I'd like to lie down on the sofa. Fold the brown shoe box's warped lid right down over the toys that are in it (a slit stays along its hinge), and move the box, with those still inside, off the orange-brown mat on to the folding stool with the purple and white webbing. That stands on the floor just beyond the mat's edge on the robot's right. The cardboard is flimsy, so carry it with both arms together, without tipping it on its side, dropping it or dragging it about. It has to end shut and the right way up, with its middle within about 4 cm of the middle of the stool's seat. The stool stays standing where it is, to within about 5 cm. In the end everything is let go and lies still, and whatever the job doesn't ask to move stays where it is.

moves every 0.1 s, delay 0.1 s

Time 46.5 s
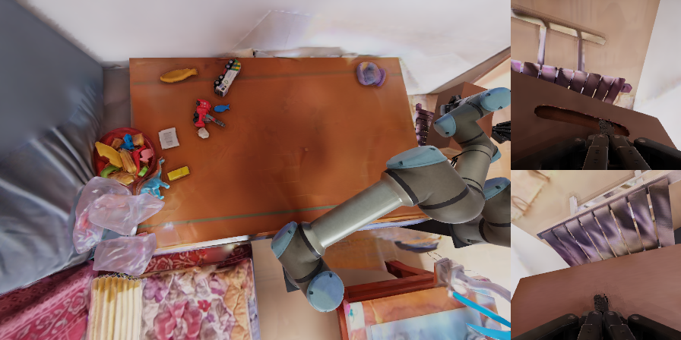C580 R799707333445571544438500421000 L752704349543586526486478597000

R500509501 L511509494
R500508501 L510508494
R499508501 L510507494
R499507501 L510506493
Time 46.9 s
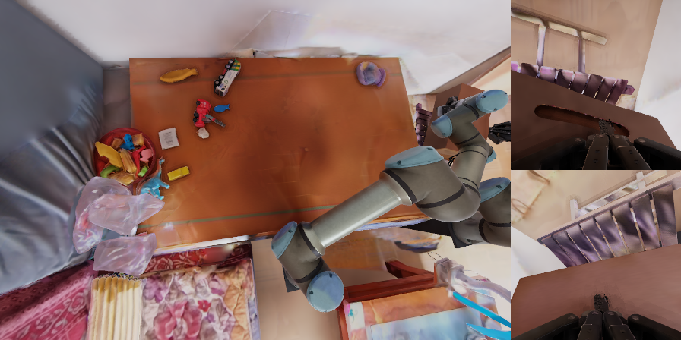C580 R800710333445571544438500422000 L753708349543586525486478597000

R499506501 L510505494
R499505501 L509504493
R498504500 L509504494
R498504500 L508503493
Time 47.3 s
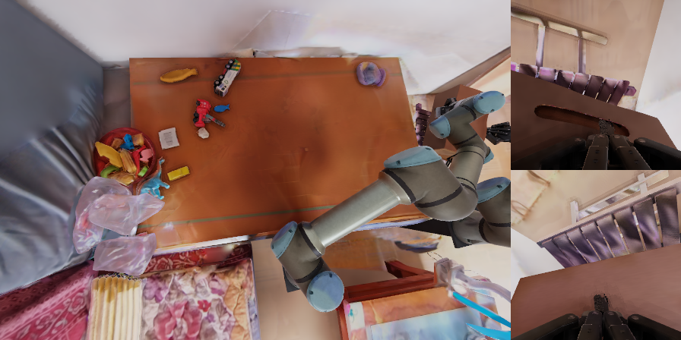C580 R801713333445571544438500422000 L753710349543586526486478597000

R497504500 L508504494
R497504500 L508503494
R497504500 L508504494
R497503500 L508503493
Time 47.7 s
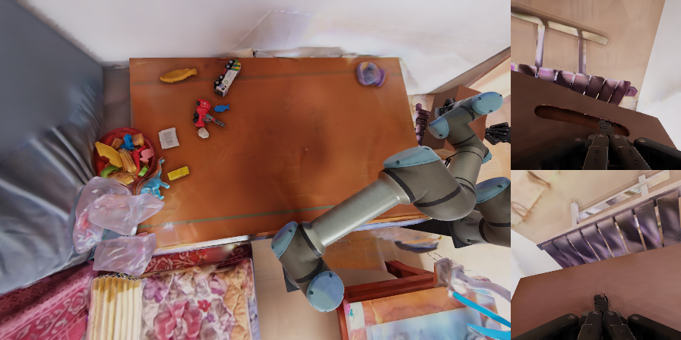C580 R801714333445571544438501422000 L754712349543586525486478597000

R497503501 L508502493
R497502501 L508502494
R497503501 L508502494
R497502500 L508502494
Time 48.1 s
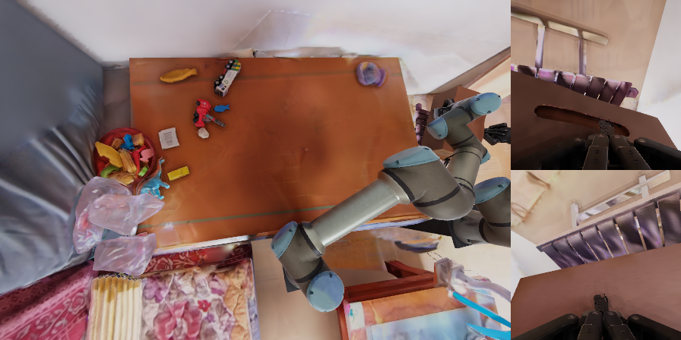C580 R802715333445571544438501422000 L754713349543586525486478597000

R497503500 L507501493
R497502500 L508501494
R497503500 L508502494
R497502501 L508502494
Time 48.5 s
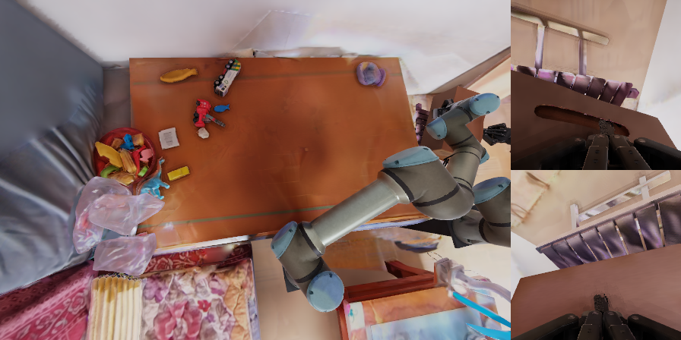C580 R802716333445571544438501422000 L754714350544586526486478597000

R497503500 L507502493
R497502501 L507502493
R497502500 L507501493
R497501500 L507501493
